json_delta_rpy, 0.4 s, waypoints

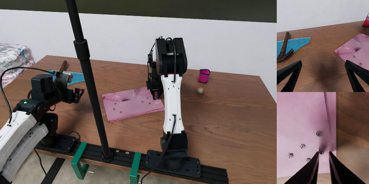R 387 -141 25, -1 -1 -100, 30 -95 1, 22. L 219 236 152, 93 -9 -35, -12 -99 -8, 91. Camera -356 -195 655, 76 16 -63, 20 -98 0

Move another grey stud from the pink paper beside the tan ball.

{"right": {"position": {"x": -4.1, "y": 2.2, "z": -5.2}, "rotation": {"roll": 0.1, "pitch": 0.5, "yaw": -0.7}}, "left": {"rotation": {"roll": 0.0, "pitch": -0.1, "yaw": 0.0}}}
